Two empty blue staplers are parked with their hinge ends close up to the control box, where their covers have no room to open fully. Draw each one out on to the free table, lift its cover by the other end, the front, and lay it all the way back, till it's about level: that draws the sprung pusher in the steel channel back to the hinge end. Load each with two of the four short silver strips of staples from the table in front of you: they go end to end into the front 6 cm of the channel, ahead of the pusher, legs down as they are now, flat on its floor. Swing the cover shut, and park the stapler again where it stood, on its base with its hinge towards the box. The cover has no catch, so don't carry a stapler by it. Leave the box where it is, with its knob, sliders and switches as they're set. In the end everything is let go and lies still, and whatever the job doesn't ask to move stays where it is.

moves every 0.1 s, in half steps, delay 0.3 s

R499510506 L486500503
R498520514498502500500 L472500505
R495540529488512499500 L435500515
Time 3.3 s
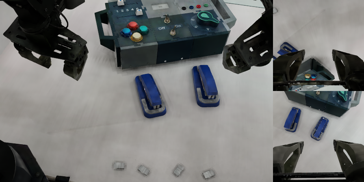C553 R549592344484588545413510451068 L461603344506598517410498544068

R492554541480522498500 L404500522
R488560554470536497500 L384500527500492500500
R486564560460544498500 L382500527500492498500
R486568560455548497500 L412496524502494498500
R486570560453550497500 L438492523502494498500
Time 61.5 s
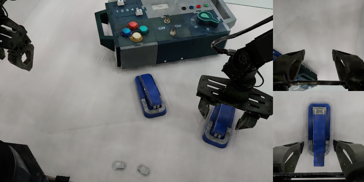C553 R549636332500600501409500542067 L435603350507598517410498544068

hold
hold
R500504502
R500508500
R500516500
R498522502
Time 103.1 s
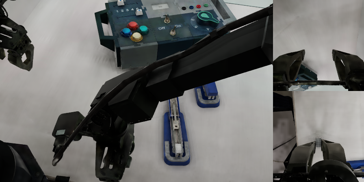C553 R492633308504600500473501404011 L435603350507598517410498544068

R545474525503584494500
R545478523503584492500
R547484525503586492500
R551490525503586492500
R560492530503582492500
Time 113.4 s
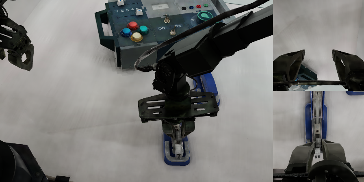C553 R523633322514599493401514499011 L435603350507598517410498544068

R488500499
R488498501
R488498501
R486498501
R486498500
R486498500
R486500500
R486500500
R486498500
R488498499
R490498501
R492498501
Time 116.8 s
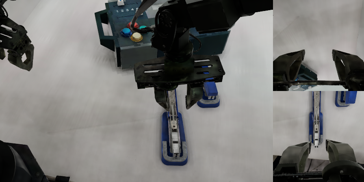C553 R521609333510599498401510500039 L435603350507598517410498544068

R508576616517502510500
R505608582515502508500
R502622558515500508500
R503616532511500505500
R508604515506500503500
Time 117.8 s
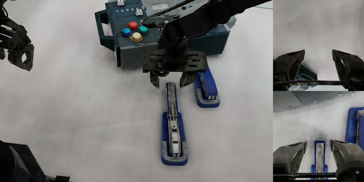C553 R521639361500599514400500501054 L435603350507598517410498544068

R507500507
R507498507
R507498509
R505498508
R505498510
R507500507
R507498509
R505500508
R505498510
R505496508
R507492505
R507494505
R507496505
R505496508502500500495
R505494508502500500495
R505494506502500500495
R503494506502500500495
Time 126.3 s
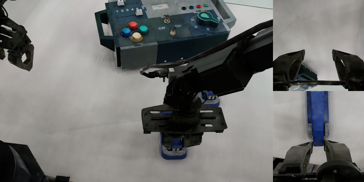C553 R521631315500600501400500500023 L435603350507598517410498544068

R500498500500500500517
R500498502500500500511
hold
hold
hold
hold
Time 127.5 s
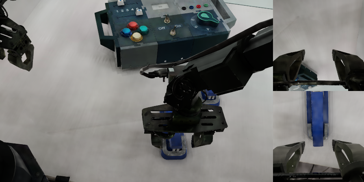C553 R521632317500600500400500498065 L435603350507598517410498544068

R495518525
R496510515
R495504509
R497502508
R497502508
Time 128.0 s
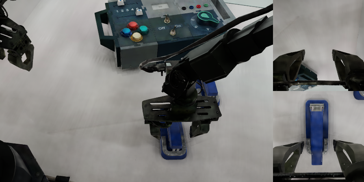C553 R521636324501600499400501497067 L435603350507598517410498544068

R497502508
R497500506
R499500506
hold
hold
hold
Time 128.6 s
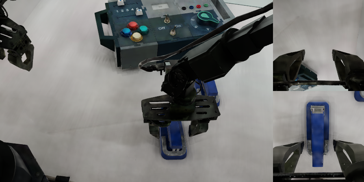C553 R521636324501600500400501497067 L435603350507598517410498544068

hold
R500504500
R498508502
R496514504
R498522504
R500520502
R500516500
R498508500
R498502502
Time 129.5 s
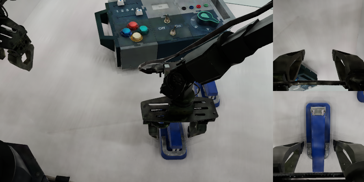C553 R521640325501600500400501497067 L435603350507598517410498544068

R500500500
hold
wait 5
R500500498500500502478
R500500498500500502478
R500500498500500500487
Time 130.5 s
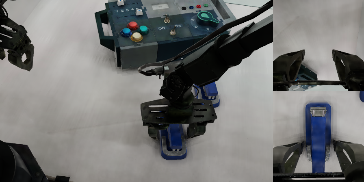C553 R521641325501600500400501497067 L435603350507598517410498544068

R502500498500500500491
R502500498500500500491
R500500498500500500491
R500490500
R502484500
R492476519500496500490
R482472540502494500490
R466476574502484502490
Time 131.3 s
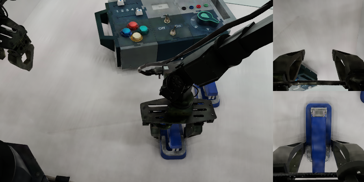C553 R521640325500600500400500497055 L435603350507598517410498544068

R456482595502476504490
R457494601500474502490
R455500603500476502490
R460504593502486502490
R464510578
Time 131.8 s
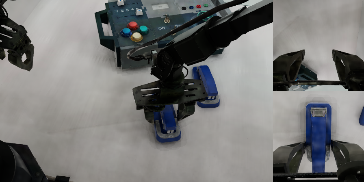C553 R515637339501600500402501483055 L435603350507598517410498544068

R473512551
R483514528
R490510517
R491502513
R493500511
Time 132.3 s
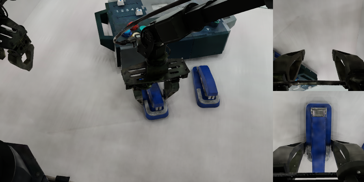C553 R510640351501600500403501477055 L435603350507598517410498544068

R493498511
R495500509
R493500509
R493500509
R495500509
R495500507
R497500506
R497500506500500500514
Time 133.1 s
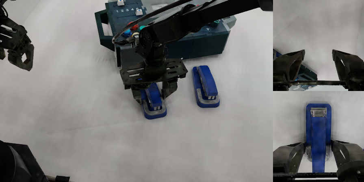C553 R509641352500600500403500477055 L435603350507598517410498544068

R497500506500500500514
R498498504500500500510
hold
hold
hold
hold
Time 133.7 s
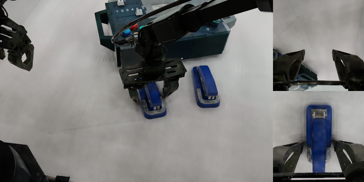C553 R509641353500600500403500477067 L435603350507598517410498544068

R500486502
R500474498
R496434502
R494398505
R514372482
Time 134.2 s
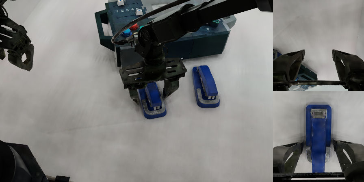C553 R509641352502600499403501477067 L435603350507598517410498544068

R534362458504500504500
R555390436
R566426422
R553460434
R539476452
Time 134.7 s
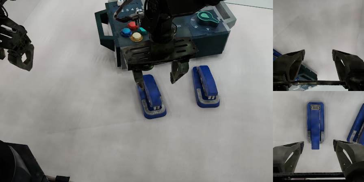C553 R514618348500600501403501477067 L435603350507598517410498544068

R521492472
R512496483
R505498489
R503500492
R503500492
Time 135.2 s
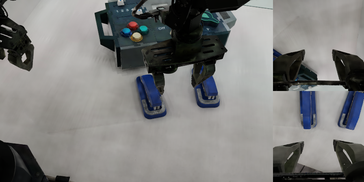C553 R522612339501600501403501477067 L435603350507598517410498544068

R503500492
R501500494
hold
hold
hold
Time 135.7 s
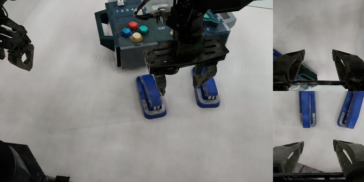C553 R522612339501600500403501477067 L435603350507598517410498544068

hold
hold
hold
hold
hold
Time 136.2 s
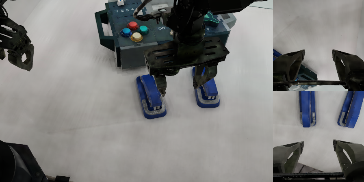C553 R522612338501600500403501477067 L435603350507598517410498544068

hold
hold
hold
hold
hold
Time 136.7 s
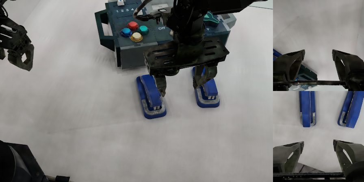C553 R522612338501600500403501477067 L435603350507598517410498544068

hold
hold
hold
hold
hold
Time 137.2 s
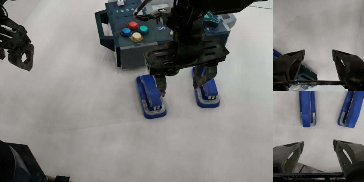C553 R522612338501600500403501477067 L435603350507598517410498544068

done
